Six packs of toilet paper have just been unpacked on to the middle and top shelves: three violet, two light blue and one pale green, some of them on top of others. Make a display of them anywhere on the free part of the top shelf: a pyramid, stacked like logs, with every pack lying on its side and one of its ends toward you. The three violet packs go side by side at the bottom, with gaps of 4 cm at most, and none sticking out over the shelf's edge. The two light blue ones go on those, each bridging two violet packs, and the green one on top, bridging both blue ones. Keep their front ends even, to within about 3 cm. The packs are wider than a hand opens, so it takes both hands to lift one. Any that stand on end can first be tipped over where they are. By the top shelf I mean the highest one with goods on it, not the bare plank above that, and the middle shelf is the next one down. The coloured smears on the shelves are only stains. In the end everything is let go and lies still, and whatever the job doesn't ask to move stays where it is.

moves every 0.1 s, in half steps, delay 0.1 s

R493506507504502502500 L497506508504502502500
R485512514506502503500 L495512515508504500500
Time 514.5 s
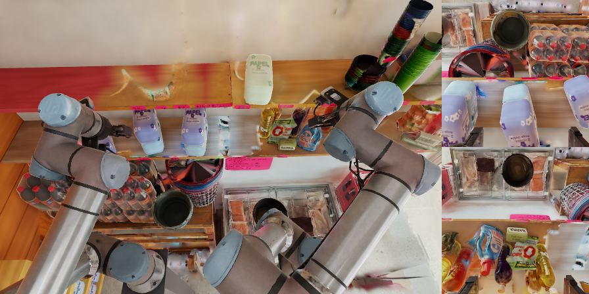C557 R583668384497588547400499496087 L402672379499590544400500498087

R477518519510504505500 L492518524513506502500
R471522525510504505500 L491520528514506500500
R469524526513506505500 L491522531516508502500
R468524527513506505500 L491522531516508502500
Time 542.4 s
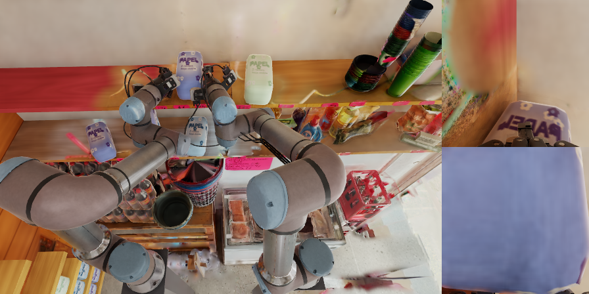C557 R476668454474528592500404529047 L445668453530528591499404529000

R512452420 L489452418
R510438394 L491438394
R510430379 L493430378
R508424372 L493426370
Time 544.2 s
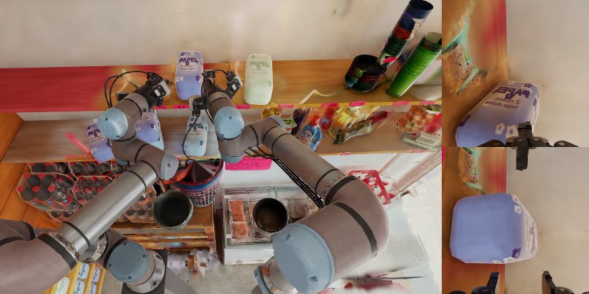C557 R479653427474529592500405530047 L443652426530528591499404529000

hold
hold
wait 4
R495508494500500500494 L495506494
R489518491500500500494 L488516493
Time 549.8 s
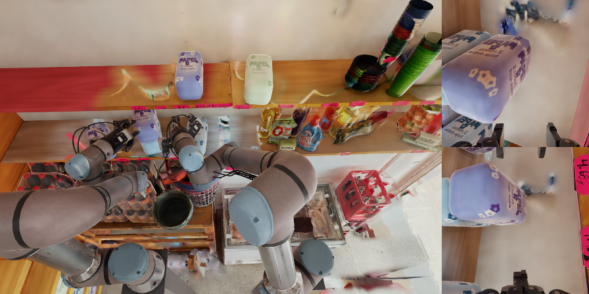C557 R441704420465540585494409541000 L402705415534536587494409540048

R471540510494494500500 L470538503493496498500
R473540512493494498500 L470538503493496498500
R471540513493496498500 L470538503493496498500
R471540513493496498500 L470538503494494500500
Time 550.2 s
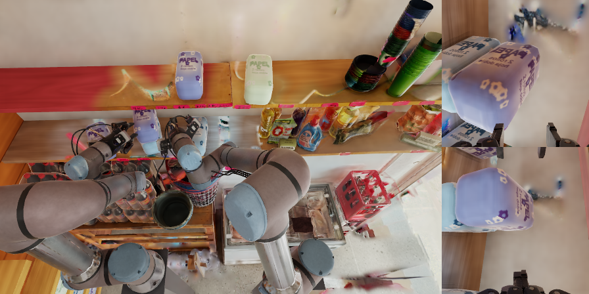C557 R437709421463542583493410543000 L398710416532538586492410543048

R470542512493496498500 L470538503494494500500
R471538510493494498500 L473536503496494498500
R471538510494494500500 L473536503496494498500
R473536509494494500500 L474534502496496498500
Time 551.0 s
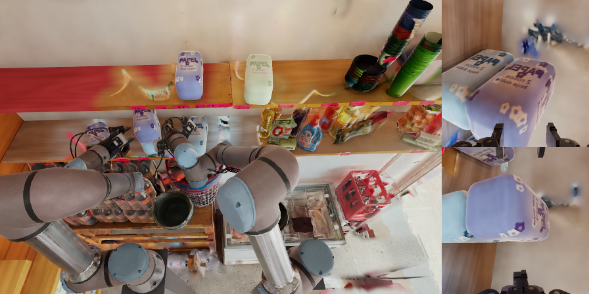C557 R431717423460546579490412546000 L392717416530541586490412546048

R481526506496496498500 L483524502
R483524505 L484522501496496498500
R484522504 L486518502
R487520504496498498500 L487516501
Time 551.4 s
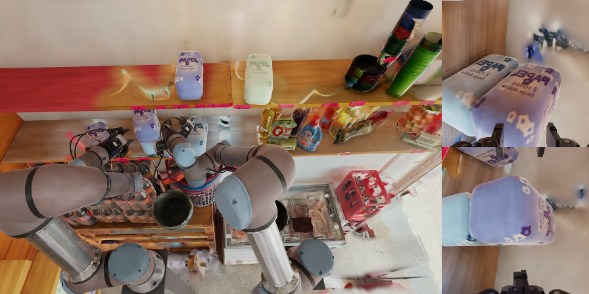C557 R429720424459547578489413547000 L390721417528543586489413547048

R487518504 L489514500
R489516502 L490514501497498500500
R490514504497498500500 L492512500
R491514503 L492510500
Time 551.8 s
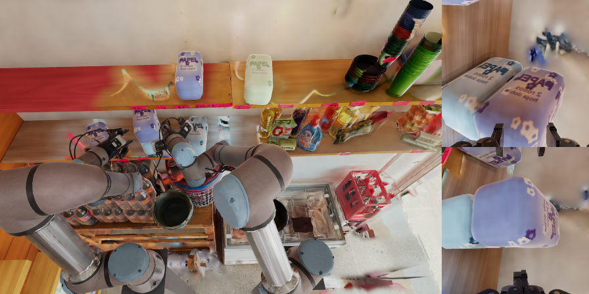C557 R428721425459548577489413548000 L389722417528543586488413548048

R491512503 L493510501
R493512501499498499500 L493510501
R494510503 L493510501497498500500
R494510503 L494508500
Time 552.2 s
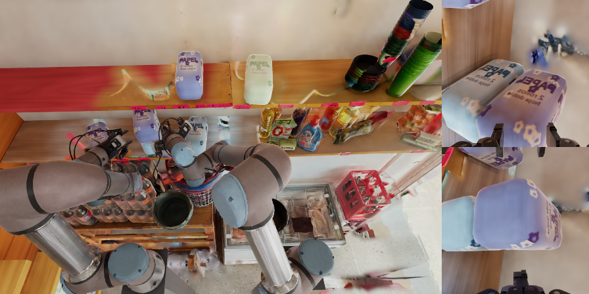C557 R427722425458549577488413549000 L388723417527544586488413548048

R496510501 L494508500
R496510501497498500500 L494508500
R494510500 L494508500
R494510500 L494508500
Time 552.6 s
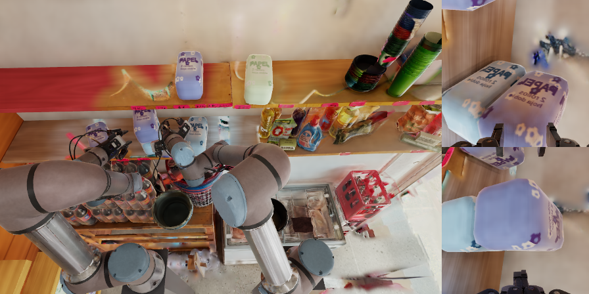C557 R426723425458549576488413549000 L387724417527544585488414549048

R496510501 L494508500
R496510501 L494506500499498499500
R494510503 L496506501
R494510503 L496506501
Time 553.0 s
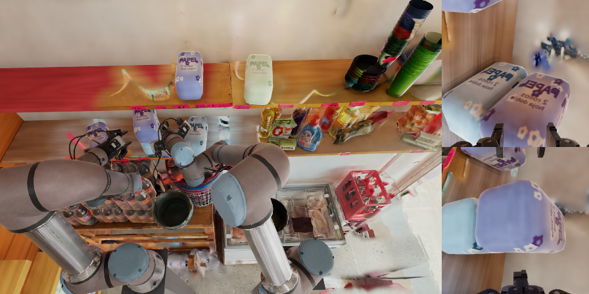C557 R426724426457549576488414549000 L387725417527545585487414549048

R496508501 L496506501
R497506500 L497504500
R499504501
hold
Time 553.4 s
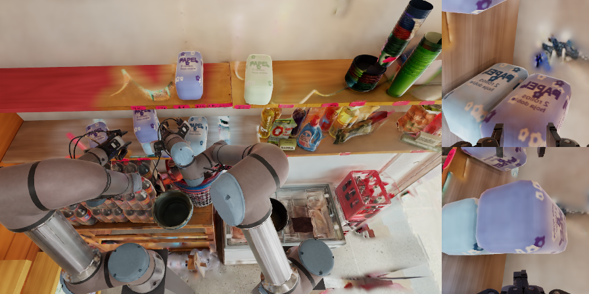C557 R425725426457549576488414549000 L386725417527545585487414549048

hold
R495506510 L497504511
R492510521 L495508521
R489514529 L493512534
R488516536 L493514539
R486516541 L493514545
R487518542 L494514547
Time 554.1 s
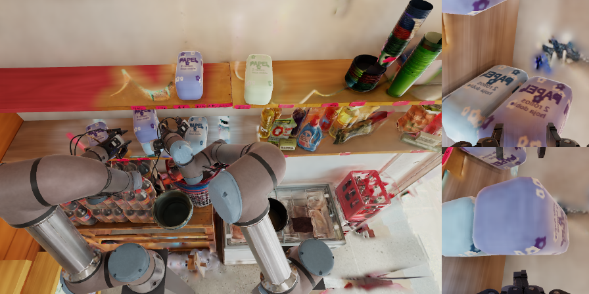C557 R424726430457550576488414549000 L385727421526545585487414549048

R486518543 L494514547
R489516541 L494514544
R486516541 L494514544
R486514541 L494514544
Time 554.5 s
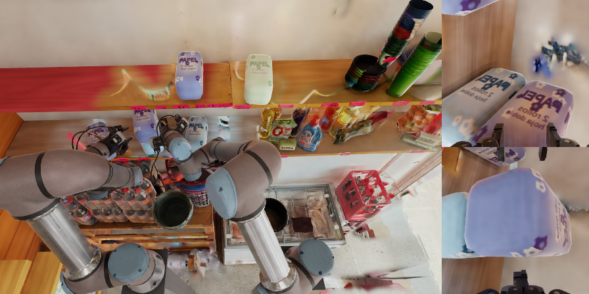C557 R422728435457550576488414549000 L384729426526545585487414549048

R484516542 L496514545
R486516543 L494516547
R486516543499500499500 L496516545
R486514541 L496514542
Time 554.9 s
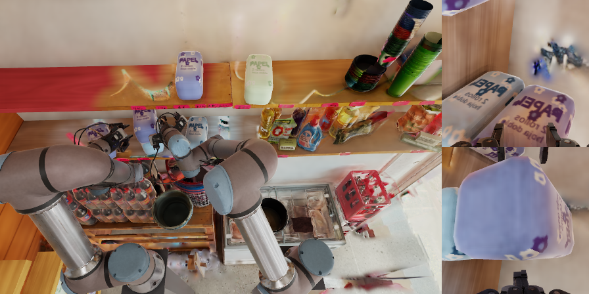C557 R420730440458550576488414550000 L384730432526545585487414549048

R488514536 L496514539
R489512535 L496512537
R491510531 L496512534
R492508524 L498510527
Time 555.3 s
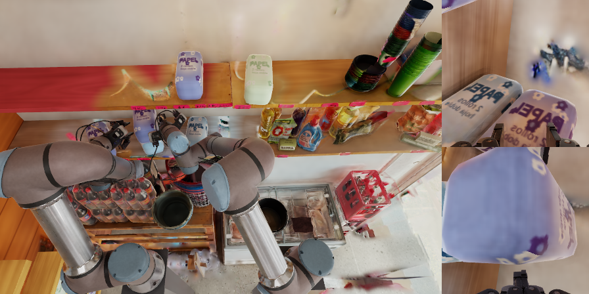C557 R418731443458550576488414550000 L383732436526545585487414549048

R492508521 L498508524
R492508521 L499508523
R492508521 L501506521
R492508518 L501506521
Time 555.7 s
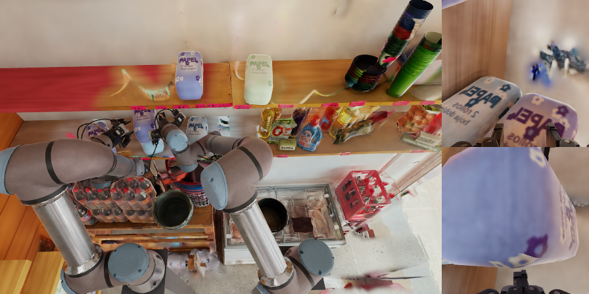C557 R417732447458550576488414550000 L383733439526545585487414549048

R492506518 L501506518
R494506517 L501506518
R495504513 L501506516
R494504511 L501504513
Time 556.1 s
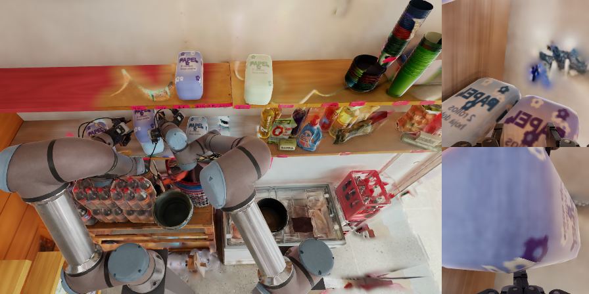C557 R416733449458550576488414550000 L383733441526545585487414549048

R494504508 L502504511
R494504508 L504504510
R494504508 L504504510
R493504507 L505504509
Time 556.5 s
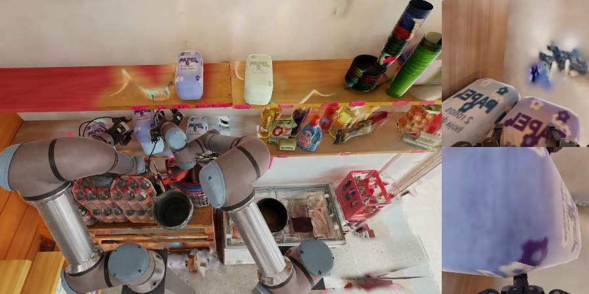C557 R416733450458550576488414550000 L383734443526545585487414549048

R494504505 L505502509
R494502503 L507502507
R493502501 L507502504
R493502498 L507502504
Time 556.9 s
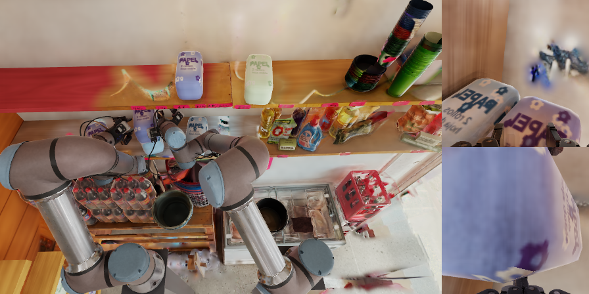C557 R415734450458550575488414550000 L383734444526545585487414549048

R493502498 L508500503
R493500498 L508500503
R493500498 L508500503
R492500497 L510500502
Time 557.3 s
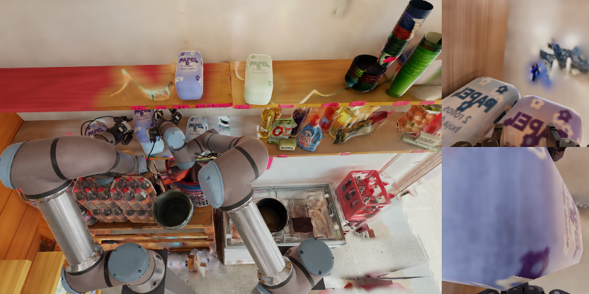C557 R414734450458550575487414550000 L384734444526545585487414549048

R492500497 L510500502
R493500498 L510500502
R493502496 L508500500
R493502496 L508500500
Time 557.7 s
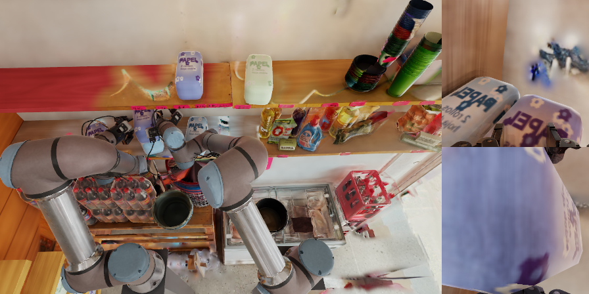C557 R414734451458550576488414550000 L384734444526545586487414549048

R493502496 L508500500
R493502496 L508500500
R493500496 L508500500
R493500493 L508500500
R493500493 L508500500
R493502493 L508500500
R493496484500502500500 L507494493500506500500
R495490474503506500500 L509488486501510501500
R496484463503508500500 L511482479503514500500
R497478456504510502500 L509476475504516502500
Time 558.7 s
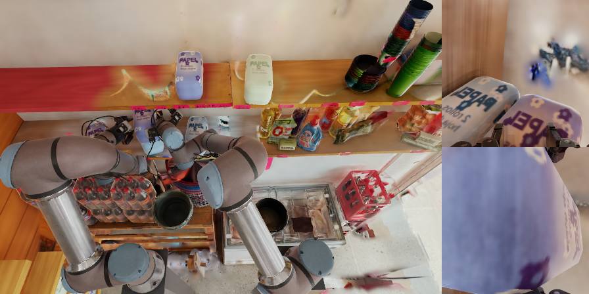C557 R414734450460550577488414550000 L384734444527545585487414549048

R497474456504510502500 L509474475506514500500
R499472455504510502500 L509474472506514500500
R497472453504508502500 L511474471506512500500
R499472452504508502500 L511472468506512500500
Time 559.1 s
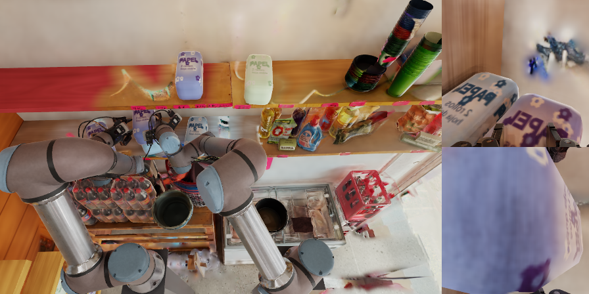C557 R414731445464549580491413549000 L385731440531543584491413548048

R500470450506508503500 L512472466506512500500
R500470450506508503500 L514472465506512500500
R500470450507508502500 L514472465506512500500
R499470449506508500500 L514472465506512500500
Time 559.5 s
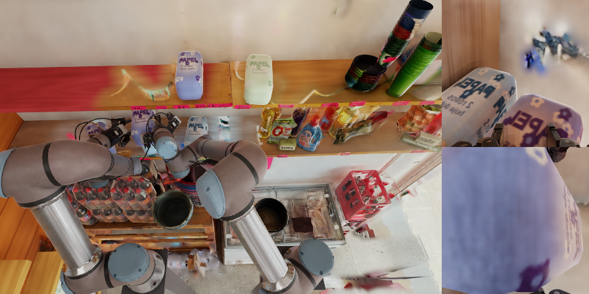C557 R415729441467547582493412548000 L385729437534542584493412547048

R499472452504506502500 L512474466506512500500
R499472452504506502500 L512474466503510500500
R500472450 L514474465503510500500
R498476460 L512478472501508499500
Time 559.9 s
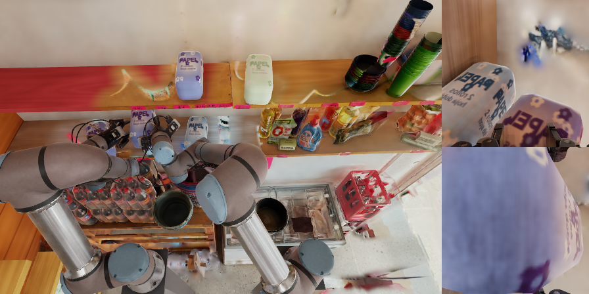C557 R416726436470545584495411546000 L386726433537540584495411545048

R500476459501502501500 L512478469501506499500
R500474459 L514478468500506500500
R500474456499502501500 L514476465
R499474458 L514476465
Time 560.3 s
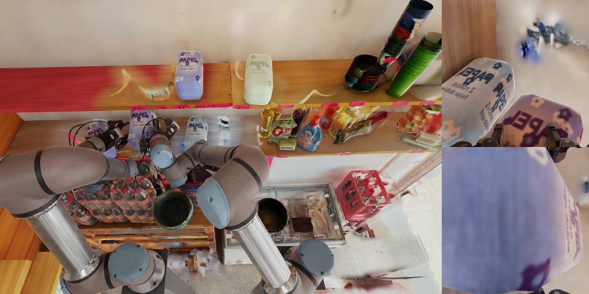C557 R416724431471545585496411546000 L386724430539540583495411545048

R502464441494504500500 L516466450494506500500
R505454424492504500500 L519456433490508498500
R507442408486502500500 L521446417486508497500
R510436397482502501500 L523438405482506498500
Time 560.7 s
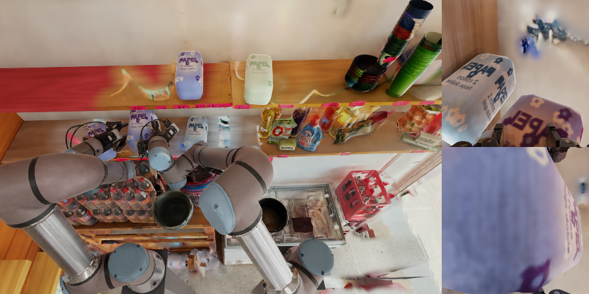C557 R417720425473547584497412548000 L387720424540542582496412547048

R512430390477500499500 L525434397479506498500
R514428386475500499500 L526432390476504498500
R515426384475498499500 L526432388475504496500
R517426383475498499500 L528432386475502496500
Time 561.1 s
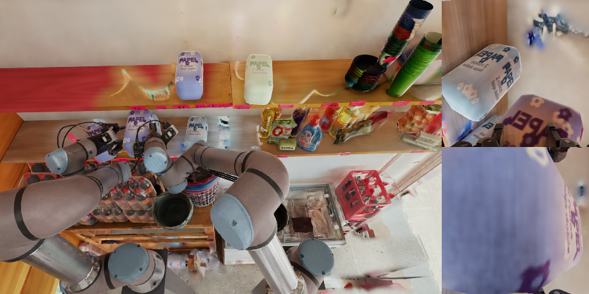C557 R419713413474554580497417555000 L389713413541548577497416555048

R518426385479498501500 L531430386479502498500
R519424386484498501500 L531430386484502498500
R520414393493498501500 L532420396492502500500
R522404403500498503500 L533412406499502499500
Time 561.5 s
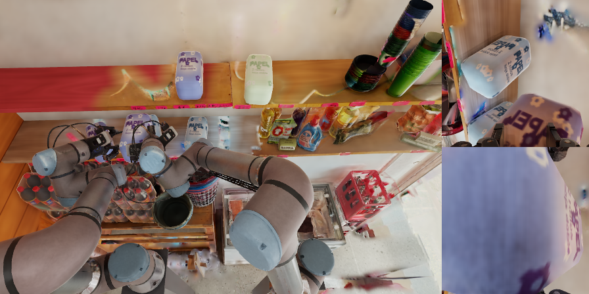C557 R422704400474561575496422562000 L392704399542555572496422562048

R522390424507500502500 L535398429506504500500
R523380443511500503500 L533388447510504499500
R521374464514502503500 L532380470513504499500
R520368481516502502500 L532374487516506499500
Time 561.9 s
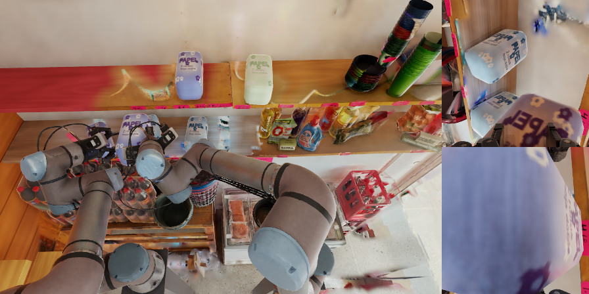C557 R425693391475560576496421561000 L395692390542554573496421561048

R517368501516502502500 L530374505516506499500
R517368515516502502500 L528372521516506499500
R513372534516502502500 L526378539514506500500
R513378549513502502500 L525382553513506499500
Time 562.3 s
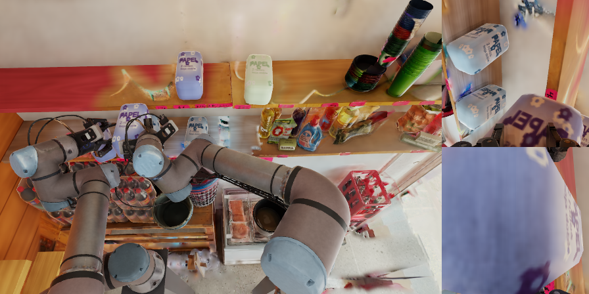C557 R427678391476555580497417556000 L397678391543550576497417556048

R509394560510500502500 L523398563510504499500
R508408567507500502500 L522416570507504499500
R504434551 L518442554
R499456534 L513464537
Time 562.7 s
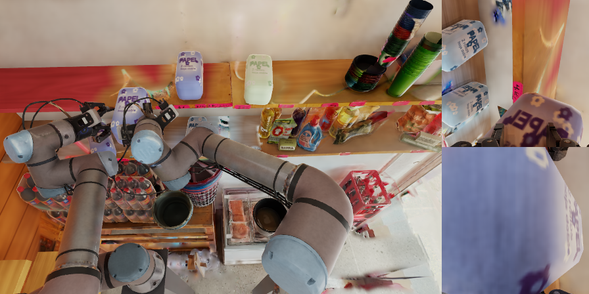C557 R429665398477552582498415553000 L399665398544546577498415552048

R497476517 L511480520
R496486507 L510490510
R496490501 L508496503
R496494498 L508498500
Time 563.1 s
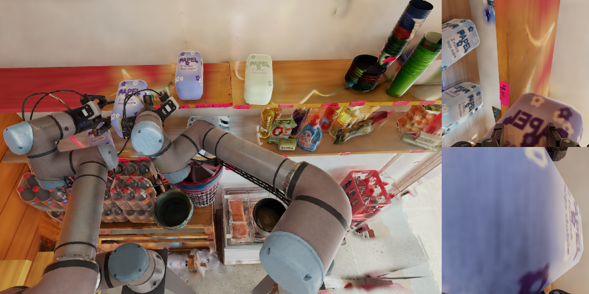C557 R430662401477551583498415552000 L399661401544545578498414551048

R494494497 L508500500
R494494497 L507500499
R496490504 L508496509
R495486513 L508492517
R498482524 L509488527
R498482532 L509486536
R497480538 L510486540
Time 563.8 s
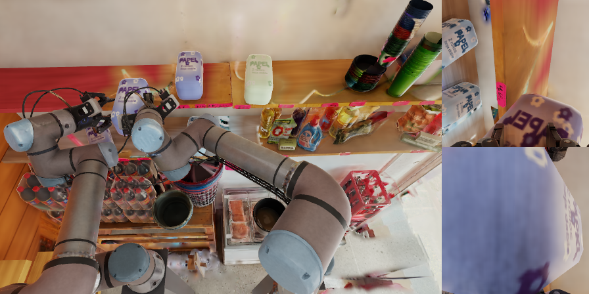C557 R430660404477551583498415552000 L400660404544545578498414551048

R497480541 L510484543
R497480544 L508484544
R497480544 L510484546
R497482541 L510486543
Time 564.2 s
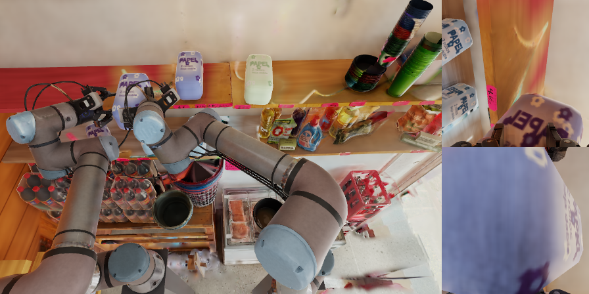C557 R430659408477551583498415552000 L400659408544545578498414551048

R497486541 L510490543
R497488541 L511492544
R497490544 L510494546
R497492544 L511496547
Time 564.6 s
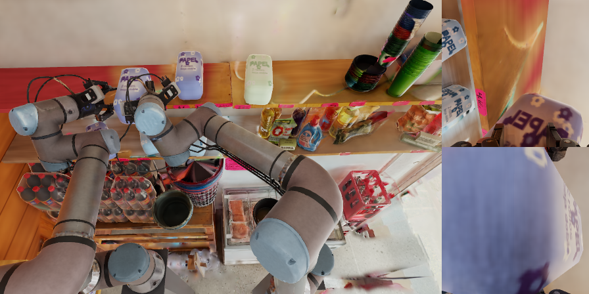C557 R430657414477551583498415552000 L400657414544545578498414551048

R496494545 L510496548
R497494547 L510498548
R497494547 L510498548
R497494544 L511498547
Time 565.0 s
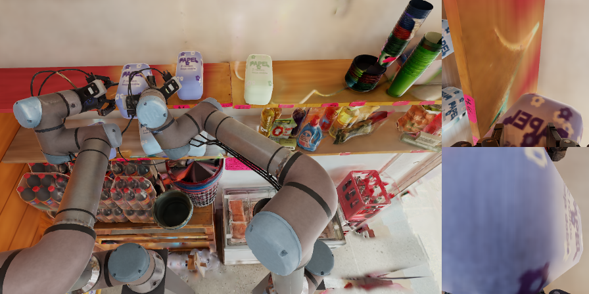C557 R431657420477551583499415552000 L400657420544545578498414551048

R497496544 L511500547
R497500544 L511502547
R497502544 L511506547
R497504544 L511508547
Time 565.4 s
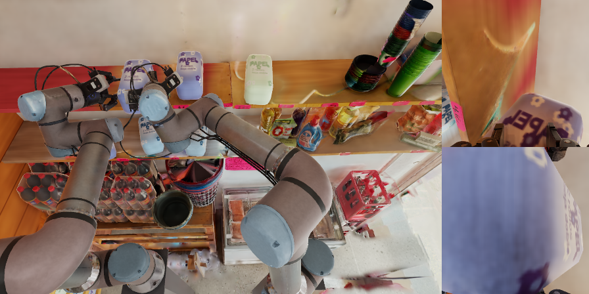C557 R431657426477551583498415552000 L401657426544545578498414551048

R496504545 L510508548
R496504545 L510508548
R496504545 L510508548
R496504542 L511508547
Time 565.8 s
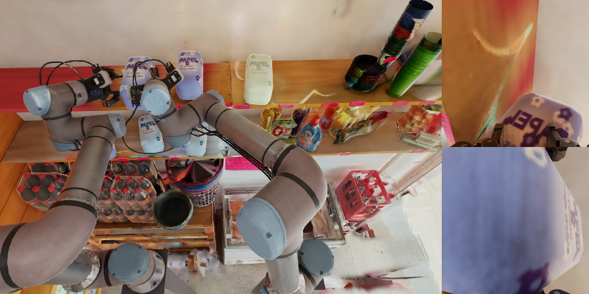C557 R431658431477551583498415552000 L401658431544545578498414551048

R496508542 L511510544
R496510542 L511512544
R496512542 L511516544
R496514542 L511516544
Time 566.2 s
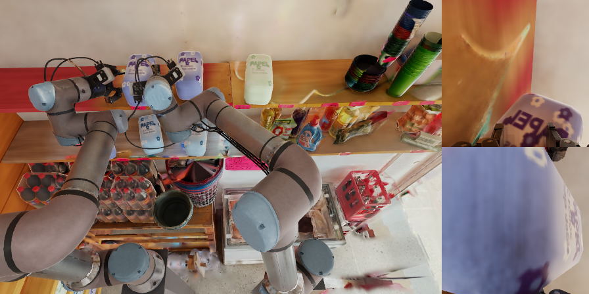C557 R432659437477551583499415552000 L401659437544545578498414551048

R496514539 L511518544
R496514537 L511516541
R495514535 L511516539
R495512532 L512514536
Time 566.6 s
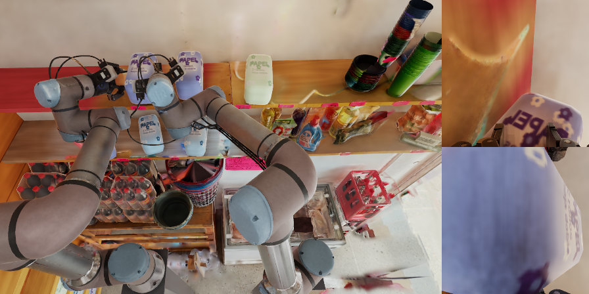C557 R432662442477551583499415552000 L402662442544545578498414551048

R495510527 L510512531
R495510524 L510512526
R494510520 L511512523
R494510517 L511512520
